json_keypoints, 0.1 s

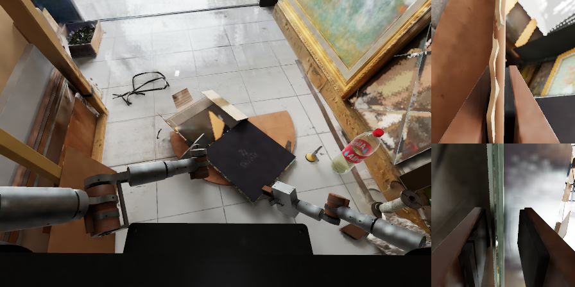R 468 -220 44, 55 64 -54, 44 32 84, 19. L 652 112 116, 54 16 -83, 67 -68 30, 2. Base. Camera 154 -2 961, 53 1 -85, 1 -100 -1
{"right": {"points": [402.0, -296.4, 108.5, 459.6, -226.0, 27.7, 477.0, -213.5, 60.5]}, "left": {"points": [586.9, 92.5, 215.4, 659.2, 104.5, 119.6, 644.2, 119.8, 112.9]}, "base": [0.0, 0.0, 0.000]}

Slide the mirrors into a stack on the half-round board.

{"right": {"points": [402.0, -296.4, 108.5, 461.6, -224.5, 31.6, 475.0, -215.0, 56.7]}, "left": {"points": [586.9, 92.5, 215.4, 658.3, 105.3, 119.2, 645.0, 119.0, 113.2]}, "base": [0.0, 0.0, 0.001]}
